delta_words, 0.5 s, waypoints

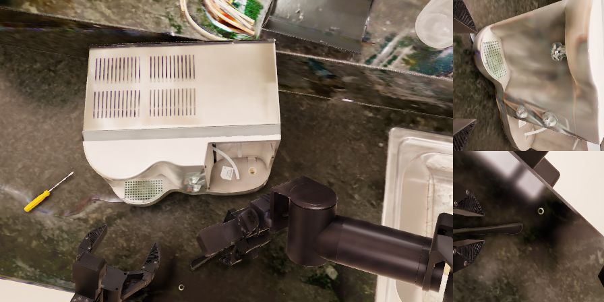R -9 1099 115, -37 91 -18, -44 1 90, 33. L -189 1011 141, 28 55 79, 95 -2 -32, 103. Camera 1138, 0 96 30, 100 0 0

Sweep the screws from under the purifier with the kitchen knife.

R right 79 up 40 away 4 tipaway 1 cw 33 tipleft 6 open 1 L down 1 tipaway 0
